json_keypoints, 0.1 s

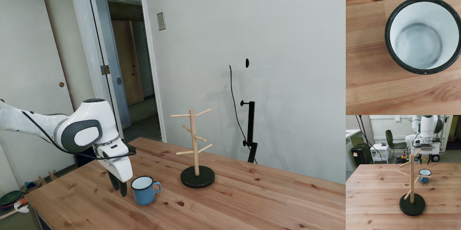R 417 15 107, 6 2 -100, -21 -98 -3, 46. Camera 64 -542 542, 76 59 -28, 58 -80 -12
{"arm": {"points": [410.1, 13.0, 226.9, 423.6, 47.4, 108.1, 409.9, -16.6, 106.1]}}

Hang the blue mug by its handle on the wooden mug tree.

{"arm": {"points": [425.4, 14.8, 234.0, 444.5, 46.6, 115.4, 415.7, -11.5, 112.9]}}
